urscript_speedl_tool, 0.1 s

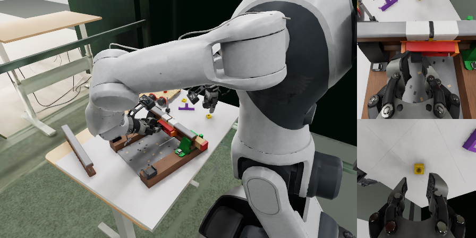R 160 646 947, -1 100 -3, -30 3 95, 39. L -88 605 750, 65 51 57, 66 0 -75, 20. Camera 698, 0 60 80, 100 0 0

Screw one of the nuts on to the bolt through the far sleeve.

speedl(in_tool([-0.005, 0.002, -0.004, -0.04, -0.02, -0.08]), a=5) # right
rq_move(176) # right
speedl(in_tool([0.000, 0.000, 0.000, 0.00, 0.00, 0.00]), a=5) # left
rq_move(255) # left
